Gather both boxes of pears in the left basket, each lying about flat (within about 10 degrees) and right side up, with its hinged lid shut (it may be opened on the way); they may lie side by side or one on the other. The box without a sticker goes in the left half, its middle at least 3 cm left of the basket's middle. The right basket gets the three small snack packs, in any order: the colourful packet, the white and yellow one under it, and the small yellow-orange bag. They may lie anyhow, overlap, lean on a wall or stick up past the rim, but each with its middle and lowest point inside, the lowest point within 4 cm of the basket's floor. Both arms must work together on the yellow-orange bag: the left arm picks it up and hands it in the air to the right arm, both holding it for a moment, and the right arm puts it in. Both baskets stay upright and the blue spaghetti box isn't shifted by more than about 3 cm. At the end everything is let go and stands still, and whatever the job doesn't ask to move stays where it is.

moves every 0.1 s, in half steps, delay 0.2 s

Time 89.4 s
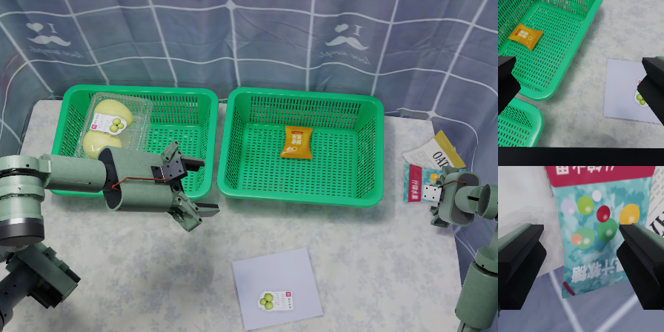C565 R603789368508591540520459589048e593762277 L485725347568570521530500405074e403737325

R498460492500486500500
R502420498
R502414506502506500500
R500428504502512500500
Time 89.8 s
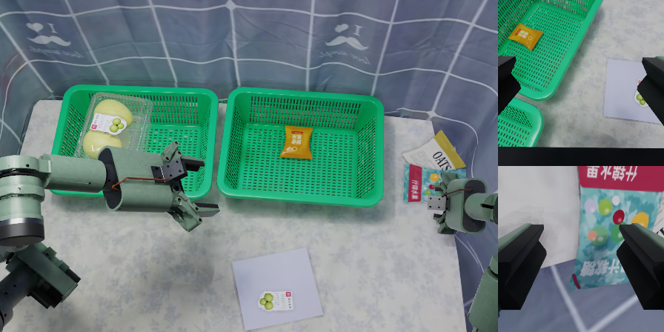C565 R602784364503592540508460591048e598762277 L485725347568570521530500405074e403737325

R500458502502508500500
R500490504
hold
hold
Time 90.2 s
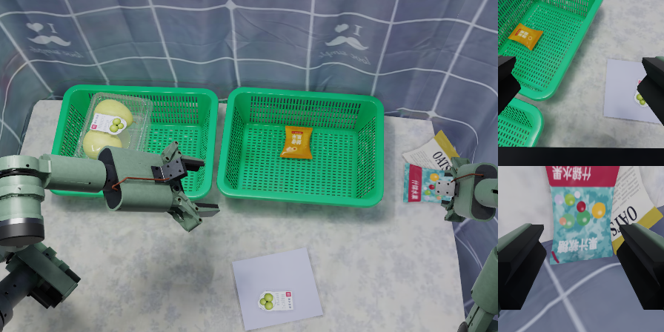C565 R602771365505591541512458590048e597758287 L485725347568570521530500405074e403737325

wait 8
R502502508500508502500e490500500
R505510526504526506500e462500504
R510520542506544508500e430498503
R512530546504552508500e412494506
R510534538502550508500e406488506
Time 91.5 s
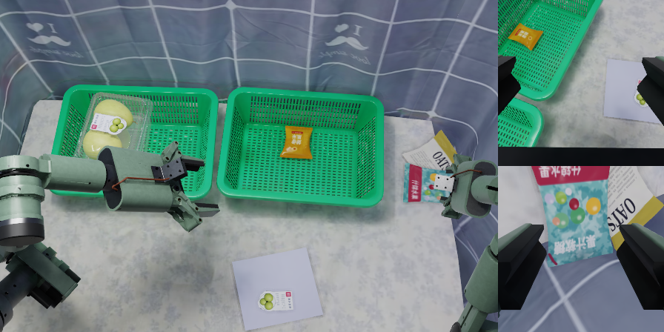C565 R604774369509590542526457587048e592758287 L485725347568570521530500405074e403737325

R505530524502540504500e422488501
R499522512500526500500e448492498
R498508502500508500500e480496499
hold
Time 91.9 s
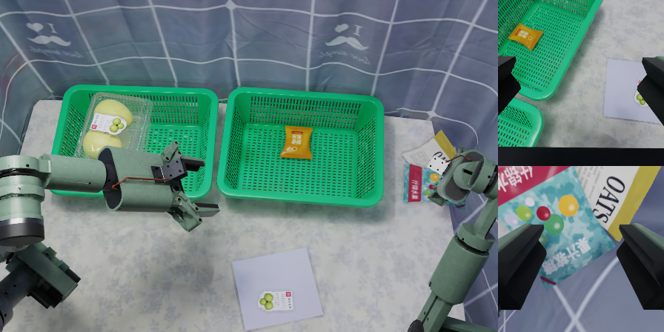C565 R606780376519590539555457572048e576756288 L485725347568570521530500405074e403737325

hold
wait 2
R504502508500504500500e488494505
R513510521500516498500e465482516
R520518533498526496500e439468527
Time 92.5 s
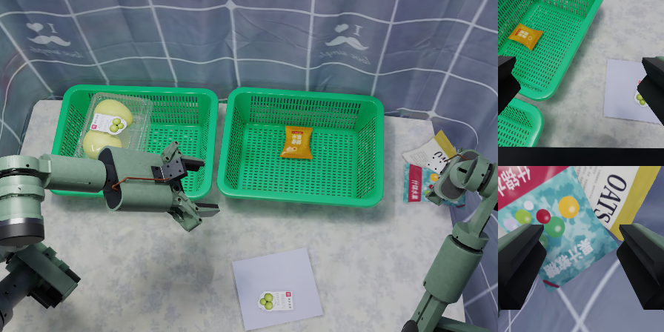C565 R606781376520590539557457570048e573755289 L485725347568570521530500405074e403737325

R516524533496526494500e423458531
R503526530496520492500e421454526
R493522524496514492500e433458519
R489514515496506496500e457470514
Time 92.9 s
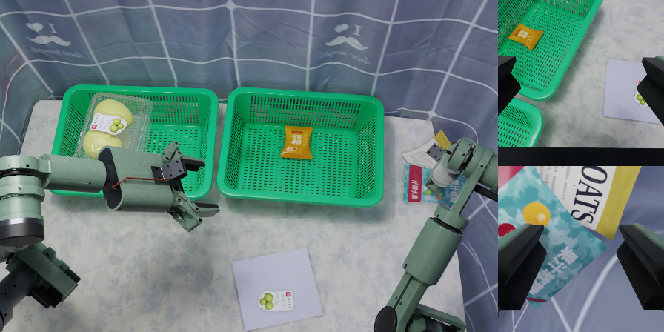C565 R610785382530590533566456561048e561749293 L485725347568570521530500405074e403737325

R494504504e484488505
hold
hold
hold
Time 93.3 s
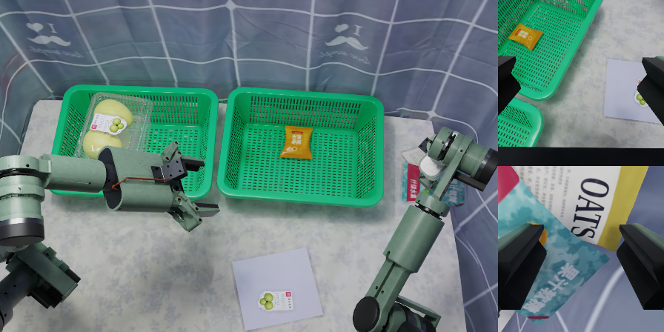C565 R608787385534589530568455558048e553744296 L485725347568570521530500405074e403737325

hold
R500502500
R500504500
Re522512497
Re522512499
R502500494
R500500490
R499504482e531524485
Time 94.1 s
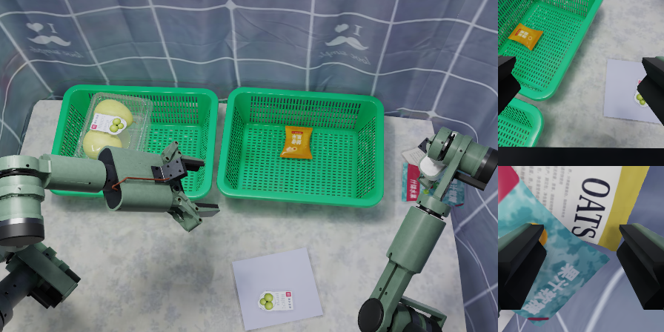C565 R608787385534589530568455558048e556746295 L485725347568570521530500405074e403737325

R499502476e541532480
R505504472
R501504474
R499502476500498498500e535524478
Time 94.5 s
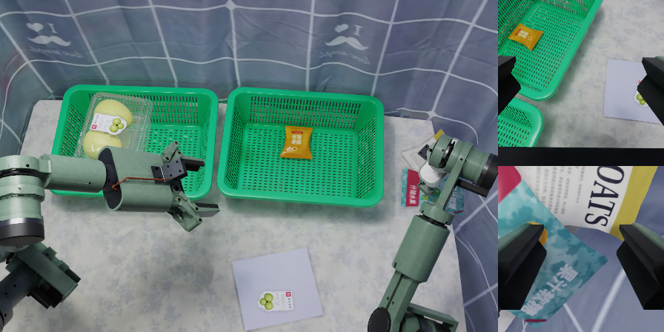C565 R608788381534590529568455558048e560750292 L485725347568570521530500405074e403737325

R497502478500496500500e549530478
R501504478498486500500
R495502482500478500500
R491502486500474500500e551526472
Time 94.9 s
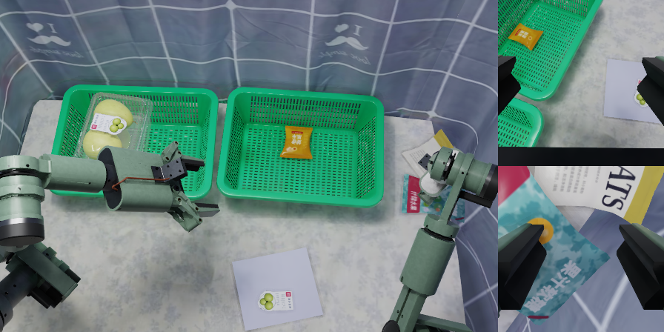C565 R607788376533589530566455561048e566754287 L485725347568570521530500405074e403737325

R489502488500470500500e565528473
R492502490500468500500
R492502490500468500500
R490500492500468500500
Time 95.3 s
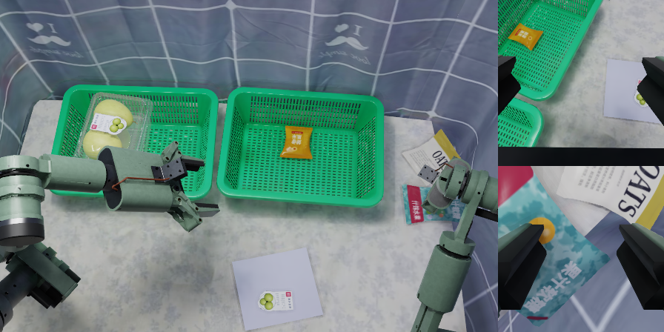C565 R606788374525589537552455573048e575759282 L485725347568570521530500405074e403737325

R490502492500468500500e553514482
R490502494500468500500e557512483
R492502492500466498500
R490502494500470500500
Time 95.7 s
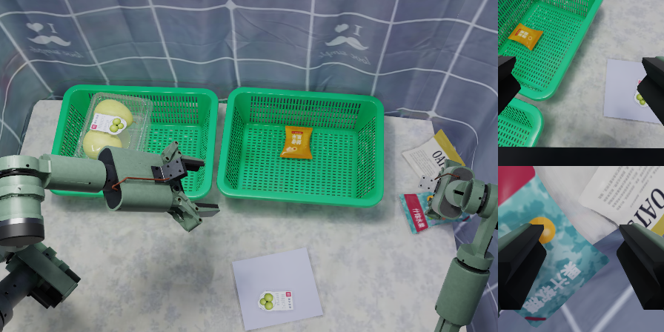C565 R603788372515589542532455583048e583762278 L485725347568570521530500405074e403737325

R490502494498474500500
R494500496500478500500
R496502498500482500500
R498462498500492500500
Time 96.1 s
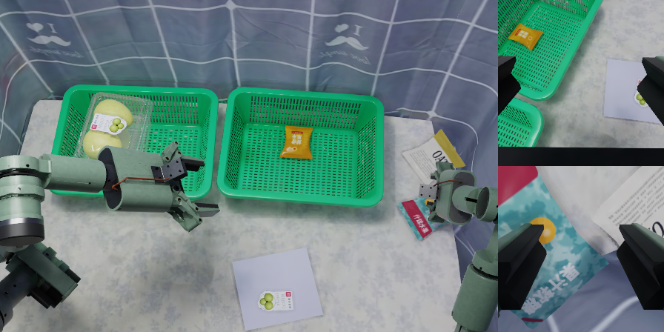C565 R600788371506589544512455589048e591762276 L485725347568570521530500405074e403737325

R500420500
R500418502500506500500
R500428506500512500500
R500462504500506500500
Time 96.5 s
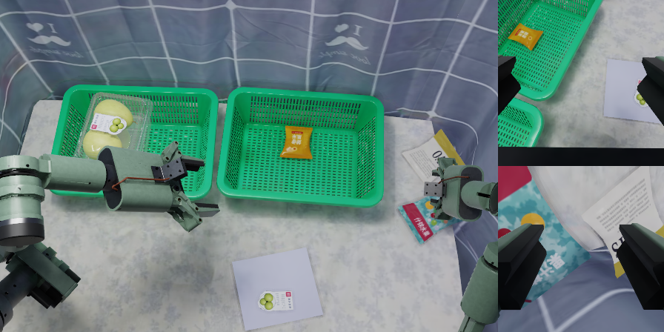C565 R600779370504590544508456590048e594761282 L485725347568570521530500405074e403737325

R500490502
hold
hold
hold
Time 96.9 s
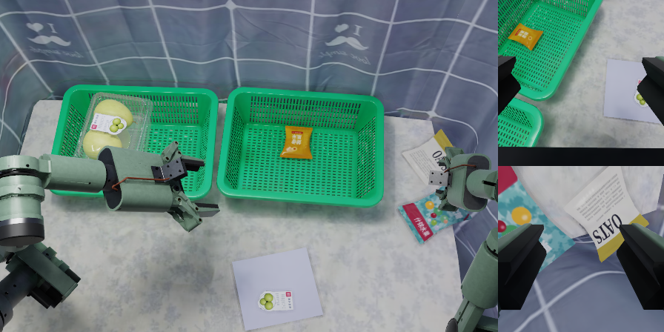C565 R600771371505590544512456589048e593758288 L485725347568570521530500405074e403737325

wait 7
R502502500e500502494
R506510502506496496500e501510478
R510520504510492492500e504520452
R514530501514490489500e505526432
R518534499517488487500e504530412
R520534493519486487500e503528396
R523528487521486485500e505524386
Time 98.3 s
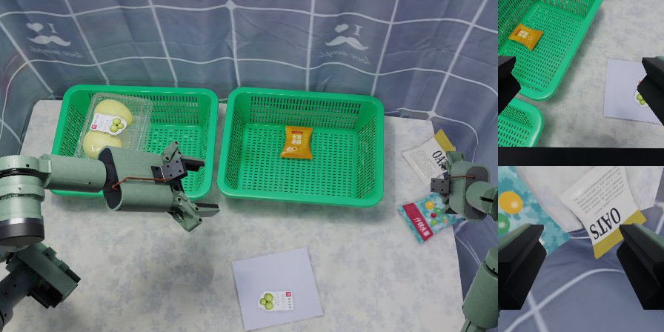C565 R604776372509585552503448585048e594762277 L485725347568570521530500405074e403737325

R521522479521486483500e505518378
R523514473521486481500e502510372
R523504467523488483500e500500372
R522494463521490483500e498492376
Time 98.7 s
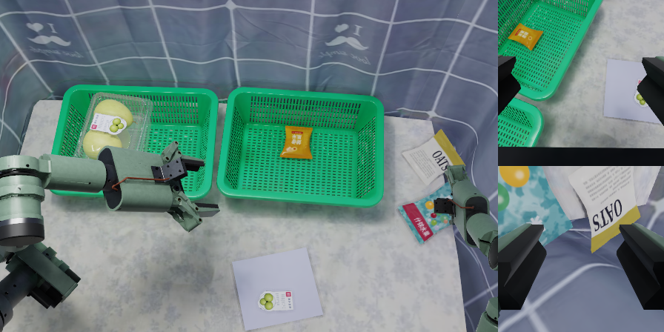C565 R608780370512574567486435575048e595766253 L485725347568570521530500405074e403737325

R520488461519492483500e497486388
R518484465517496485500e498482402
R519484467513498487500e496482420
R513486475510496492500e497484442
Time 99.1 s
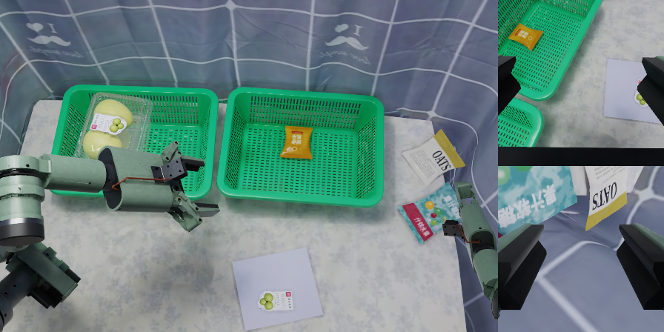C565 R612778363515560578472426562048e595765229 L485725347568570521530500405074e403737325

R507492484506498496500e498490466
R504496494e499496486
hold
hold
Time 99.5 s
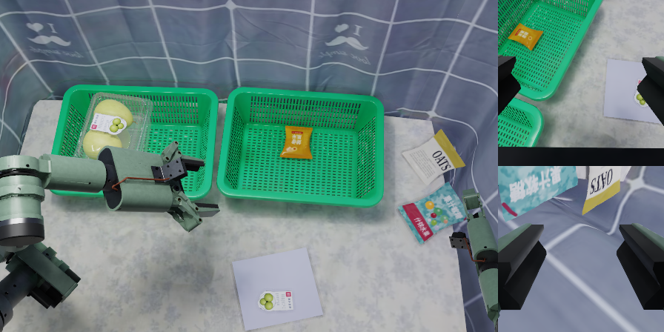C565 R614775359517554582467424556048e594762218 L485725347568570521530500405074e403737325

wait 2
R500510494
R501522488
R502516490
R500516490
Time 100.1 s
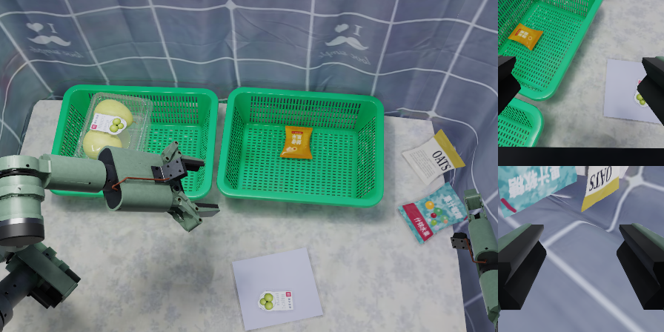C565 R615776358517553583467424556048e594762217 L485725347568570521530500405074e403737325

R501520486e521490473
R501524484e525488471
R501526486
R502518490
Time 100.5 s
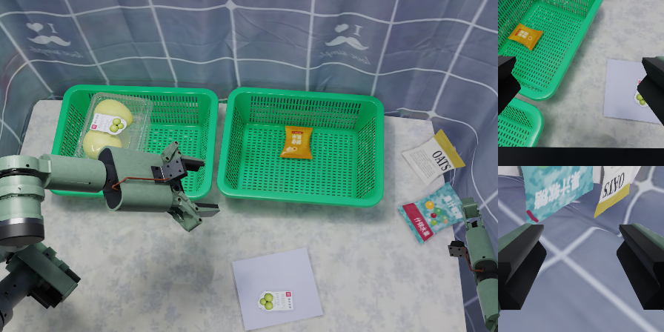C565 R615780355517553583467424556048e596760212 L485725347568570521530500405074e403737325

R502516490
R501522488
R501524486
R499524486
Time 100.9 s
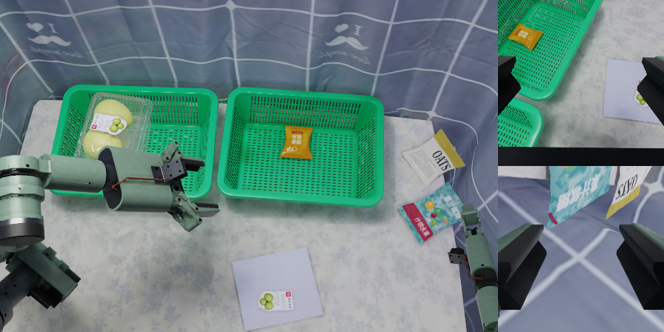C565 R615784353517553583466424556048e597758207 L485725347568570521530500405074e403737325

R500516490e513492485
R500518500e514498495
R500524506
R500520506
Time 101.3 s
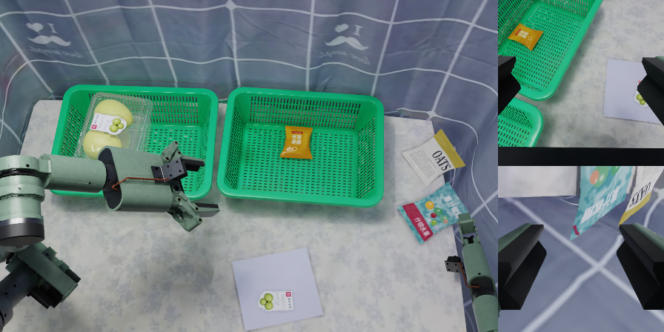C565 R615789351517554583467424556048e598756204 L485725347568570521530500405074e403737325

R501512514
R501506524
R499504528
R499502520
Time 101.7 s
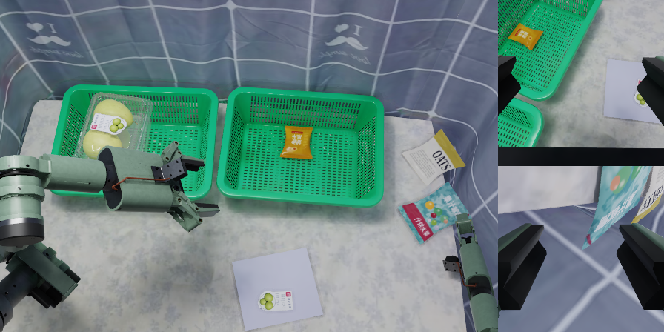C565 R615793353517554583467424556048e598757205 L485725347568570521530500405074e403737325

R499502520
R501504524
R501502528
R499502520
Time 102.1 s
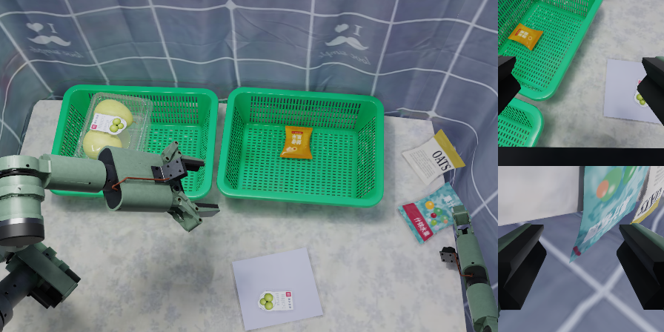C565 R615794358517554583467424556048e598759210 L485725347568570521530500405074e403737325

R499502520
R499502524e511508526
R499502518e513506519
R502500510500500500492
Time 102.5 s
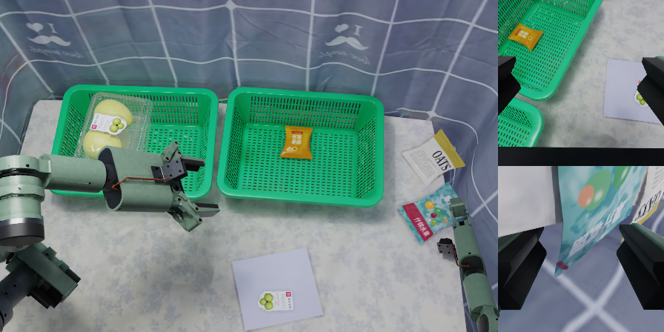C565 R615794362517554583467424556048e598761215 L485725347568570521530500405074e403737325

R500498504500500500492
R500496504500500500483
R500496504500500500489
R500496506500500500476
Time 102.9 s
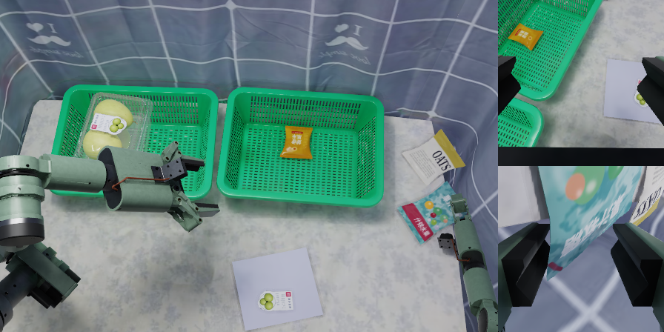C565 R615794364517554583467424556038e600762218 L485725347568570521530500405074e403737325

R498494506500500500482
R498490506500500498476
R498494506500500498481
R496480506500502500484
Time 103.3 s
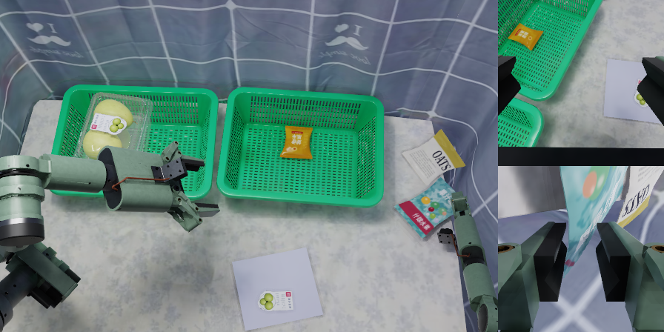C565 R614792367517553583468423555019e599762220 L485725347568570521530500405074e403737325

R496468506498504500486
R494456508498506500488
R492446510498508500491
R487426517490506502495
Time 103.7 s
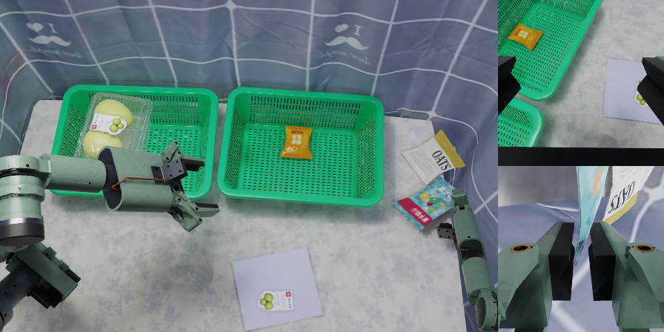C565 R613787368519554582468424557008e597764225 L485725347568570521530500405074e403737325

R483412521482504505500e500518638
R473402525482502507500e506508672
R469394529482500505500
R455402534482496505498
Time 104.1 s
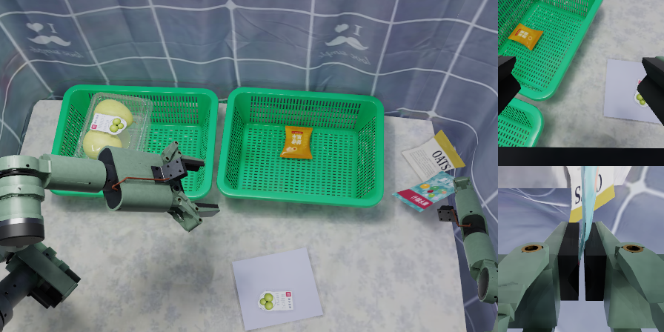C565 R610772370520563575472430566003e592766246 L485725347568570521530500405074e403737325

R444412537482494507498
R434418537482490507498
R428420541484488505498
R441440531488490505498e489436607
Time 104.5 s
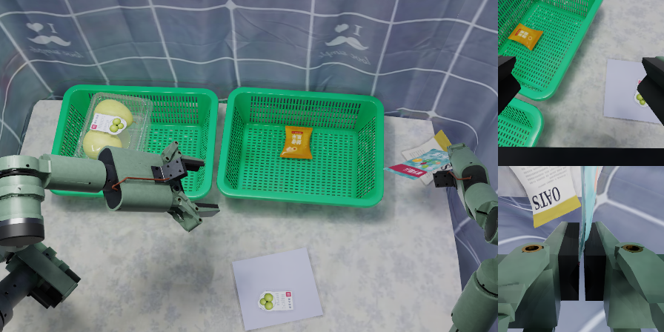C565 R600753377515574566473439574003e589759284 L485725347568570521530500405074e403737325

R457452524492492504498e495448576
R481476513
R494490504
hold
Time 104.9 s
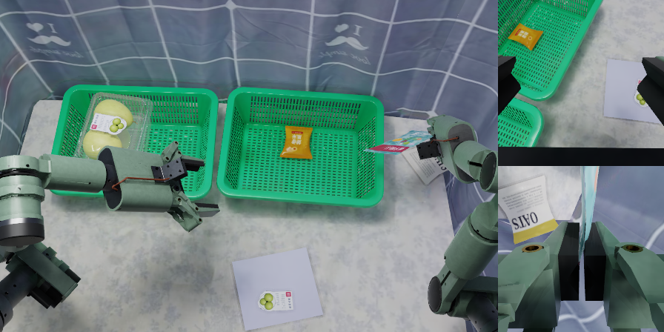C565 R589742383508579560469444577003e586747306 L485725347568570521530500405074e403737325

hold
hold
R494504506500498498498e498502496
R475516523502490496498e495510488
R450530542504480494498e493518474
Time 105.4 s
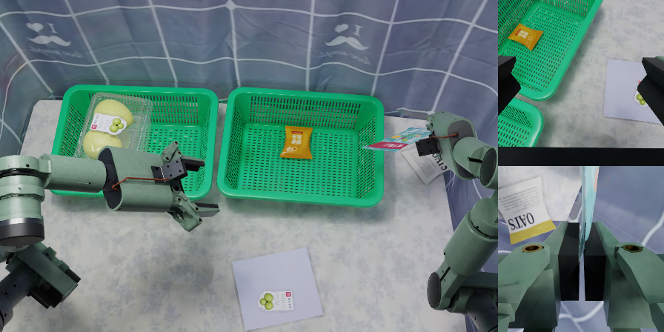C565 R589741383508579560469445577003e585747307 L485725347568570521530500405074e403737325

R420546554506472492498e488526464
R394560557508466494498e484530457
R372576552508462498498e484532449
R360582540508464502498e484530449
